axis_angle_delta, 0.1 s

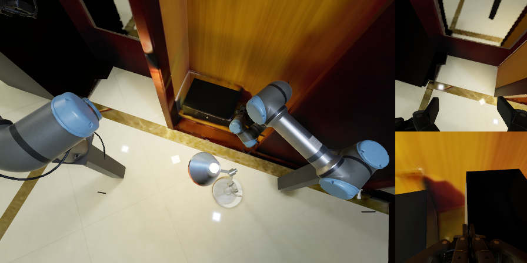R 442 -291 215, 69 -38 -62, -48 -88 1, 4. L 377 703 981, 49 -1 -87, -1 -100 1, 88. Camera -262 27 1545, 37 1 -93, 7 -100 1

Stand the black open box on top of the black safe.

right position: 0.3 2.2 4.9; rotation: 0.47 -0.88 -0.03 0.3; gripper: 0.0
